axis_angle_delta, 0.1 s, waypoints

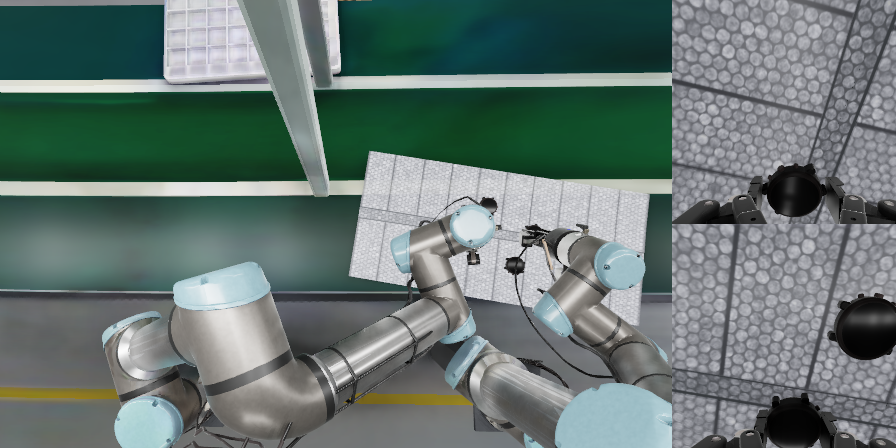R 394 -469 23, 29 0 -96, 0 100 0, 45. L 385 -309 21, 2 -29 -96, 100 7 1, 56. Camera 294 2 993, 13 3 -99, 0 -100 -3

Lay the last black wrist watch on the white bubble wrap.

right position: 0.0 0.0 1.0; rotation: -0.70 -0.72 0.01 0.3; gripper: 7.4
left position: 0.0 0.0 1.0; gripper: 7.4
